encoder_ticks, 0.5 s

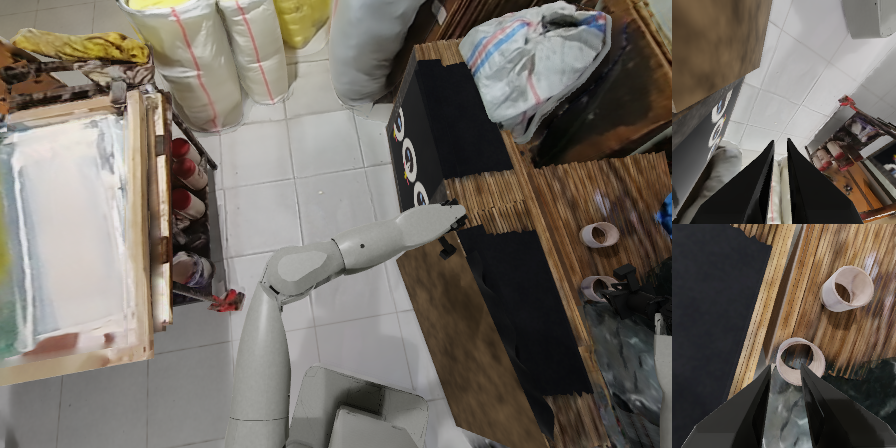R joints -47 -76 48 81 -26 -41 53, 639 -574 707, 42 16 -89, 63 -76 16, 35. L joints 88 14 -97 -67 -8 14 93, 678 -16 683, -1 23 -97, -77 62 15, 15. Torso joints -625. Base. Camera 317 123 1716, 30 11 -95, 26 -97 -3
1511,1182,2592,2972,1751,1576,2654,35,3044,2211,942,1286,1954,2203,3104,15,-625,0,0,2048

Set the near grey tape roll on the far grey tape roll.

1527,1182,2594,2974,1735,1592,2628,37,3044,2211,942,1286,1954,2203,3104,14,-625,0,0,2048
